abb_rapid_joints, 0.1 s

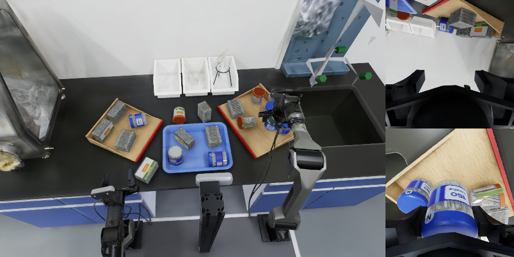R joints -8 108 -89 -1 58 1, 435 -361 150, 32 -6 -94, 15 99 -1, 69. L joints 4 0 1 0 10 -11, 183 310 186, 99 7 -10, -9 98 -18, 85. Camera -174 33 1032, 55 -2 -83, -5 -100 -1
T_ROB_R: MoveAbsJ [-8.3,107.6,-88.6,-0.6,57.6,0.6], vmax, fine, tool0;
T_ROB_R: g_MoveTo 68.8;
T_ROB_L: MoveAbsJ [3.8,0.3,1.3,0.2,10.3,-11.2], vmax, fine, tool0;
T_ROB_L: g_MoveTo 84.8;

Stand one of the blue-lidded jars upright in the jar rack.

T_ROB_R: MoveAbsJ [-6.5,107.3,-87.0,-6.8,54.1,16.0], vmax, fine, tool0;
T_ROB_R: g_MoveTo 53.7;
